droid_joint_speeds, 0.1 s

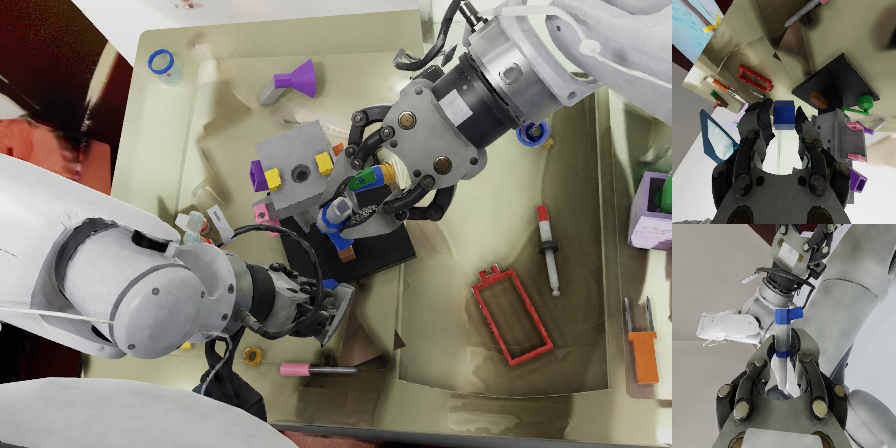R joints 15 -36 -19 -100 94 53 62, 284 -70 347, -50 78 -37, -67 -62 -41, 19. L joints -12 -67 35 -124 131 -43 -2, 262 -10 140, 18 -37 -91, 50 83 -24, 27. Camera 105 -205 847, 31 25 -92, 11 -97 -23

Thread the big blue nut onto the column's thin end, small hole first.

[0.00, -0.01, 0.00, 0.01, 0.01, 0.04, -0.01, 1.00, 0.09, -0.14, 0.03, 0.14, -0.06, -0.05, 0.01, 1.00]
